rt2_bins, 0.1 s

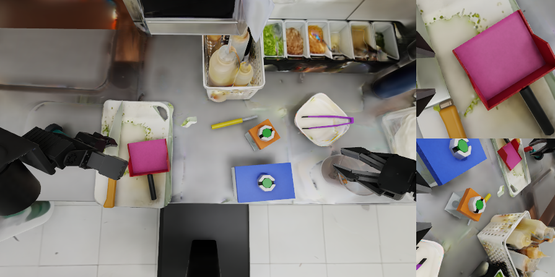R 310 -342 211, 38 66 -64, 86 -51 0, 36. L 339 286 92, 6 -7 -100, -92 38 -8, 39. Camera 293 -6 707, 14 -1 -99, 0 -100 1

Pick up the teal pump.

0 128 128 128 128 128 128 168 128 132 127 130 128 125 159
